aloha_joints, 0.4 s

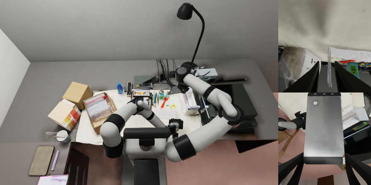R joints -109 61 -86 -111 7 70 -95, 352 -267 400, -10 -16 -98, 86 -52 0, 72. L joints -58 -29 -125 -81 -53 45 -62, 267 -258 57, 63 -22 -75, 17 97 -15, 28. Camera -182 25 1226, 52 0 -85, -2 -100 -1
[-1.019, -0.513, -2.180, -1.405, -0.925, 0.784, -1.086, 0.31, -1.898, 1.072, -1.505, -1.935, 0.131, 1.216, -1.653, 0.80]

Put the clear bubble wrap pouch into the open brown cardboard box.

[-0.940, -0.435, -2.117, -1.359, -1.048, 0.705, -1.082, 0.33, -1.898, 1.072, -1.505, -1.935, 0.131, 1.216, -1.652, 0.34]
